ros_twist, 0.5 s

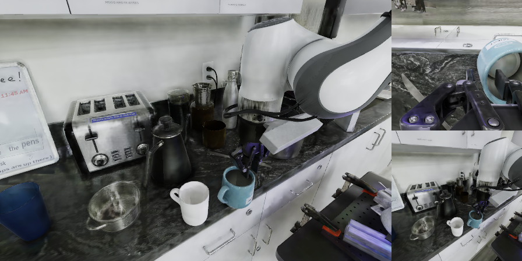R 304 314 86, 1 -6 -100, 1 100 -6, 32. Camera 45 633 434, 75 -44 -49, -52 -85 -3

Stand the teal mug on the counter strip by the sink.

twist: {linear: {x: 0.001, y: 0.001, z: -0.033}, angular: {x: 0.00, y: 0.00, z: 0.00}}
gripper: {position: 0.032}
